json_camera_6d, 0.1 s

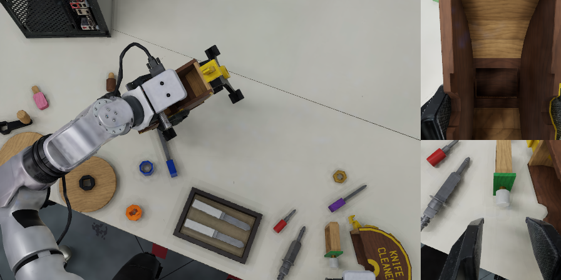R 230 256 842, 1 -38 93, 100 1 0, 36. L -61 -77 820, 56 -30 78, 47 88 0, 62. Camera 942, 0 -30 -95
{"right": {"position": [0.230, 0.256, 0.842], "rotation": [0.012, -0.925, -0.380, 1.000, 0.015, -0.004], "gripper": 0.036}, "left": {"position": [-0.061, -0.077, 0.820], "rotation": [0.683, -0.369, -0.631, 0.473, 0.881, -0.004], "gripper": 0.062}}

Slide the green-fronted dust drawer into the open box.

{"right": {"position": [0.231, 0.255, 0.843], "rotation": [0.014, -0.924, -0.381, 1.000, 0.017, -0.005], "gripper": 0.038}, "left": {"position": [-0.062, -0.077, 0.820], "rotation": [0.683, -0.369, -0.630, 0.473, 0.881, -0.003], "gripper": 0.022}}
